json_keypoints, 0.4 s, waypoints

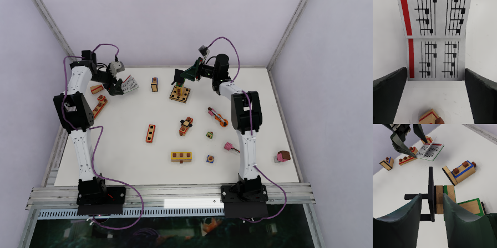R 546 -50 179, 32 95 -1, 83 -28 -48, 26. L 540 291 78, 35 -61 -71, -88 -48 -2, 72. Camera -154 -36 928, 48 -3 -88, -2 -100 2
{"right": {"points": [508.4, -163.4, 179.6, 527.2, -43.1, 189.8, 565.5, -56.0, 167.6]}, "left": {"points": [497.5, 363.4, 163.5, 499.5, 268.3, 77.1, 580.0, 312.7, 79.0]}}

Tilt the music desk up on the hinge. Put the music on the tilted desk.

{"right": {"points": [510.4, -163.6, 184.1, 528.3, -43.1, 195.4, 568.2, -56.3, 173.7]}, "left": {"points": [494.5, 342.6, 207.2, 516.9, 253.9, 125.5, 562.6, 274.6, 131.2]}}
